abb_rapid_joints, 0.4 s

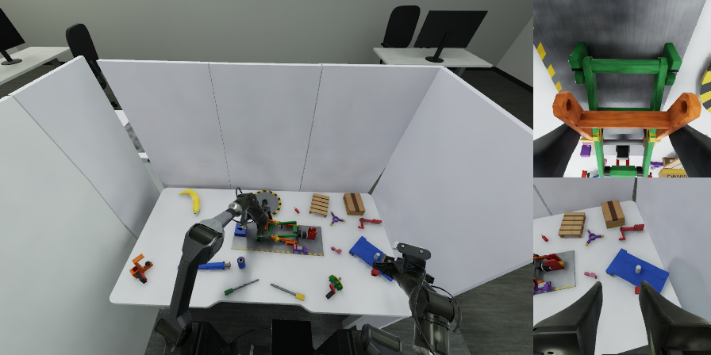R joints -18 37 -41 7 52 -9, 196 -353 278, 72 -15 -67, -21 -98 -2, 36. L joints -23 129 -101 -27 58 -97, 413 38 63, -3 -42 -91, 100 -4 -1, 89. Camera -95 19 944, 68 4 -73, 5 -100 0
T_ROB_R: MoveAbsJ [-18.3,36.7,-40.6,6.8,51.6,-8.7], vmax, fine, tool0;
T_ROB_R: g_MoveTo 36.1;
T_ROB_L: MoveAbsJ [-22.8,129.3,-101.0,-26.8,58.4,-97.4], vmax, fine, tool0;
T_ROB_L: g_MoveTo 88.5;

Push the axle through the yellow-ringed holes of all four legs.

T_ROB_R: g_MoveTo 35.6;
T_ROB_L: MoveAbsJ [-22.7,128.7,-100.1,-26.0,57.7,-97.8], vmax, fine, tool0;
T_ROB_L: g_MoveTo 76.0;
